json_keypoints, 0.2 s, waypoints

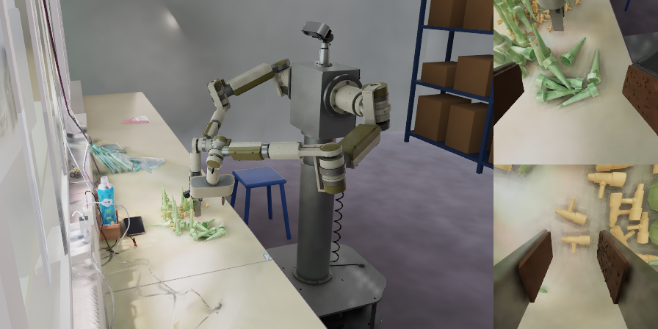R 535 -66 28, 1 0 -100, -15 -99 0, 39. L 532 149 164, -12 -64 -76, -99 17 1, 84. Camera 941 1679 888, -32 -88 -34, -94 34 0
{"right": {"points": [533.6, -65.6, 147.6, 539.4, -36.8, 27.6, 530.6, -95.3, 27.7]}, "left": {"points": [546.0, 225.8, 254.8, 480.7, 157.9, 164.1, 583.1, 140.0, 163.3]}}

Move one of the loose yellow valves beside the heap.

{"right": {"points": [533.7, -65.7, 139.6, 539.4, -37.6, 19.6, 530.8, -94.6, 19.7]}, "left": {"points": [547.4, 226.8, 256.6, 482.5, 159.0, 165.6, 584.9, 141.1, 165.2]}}
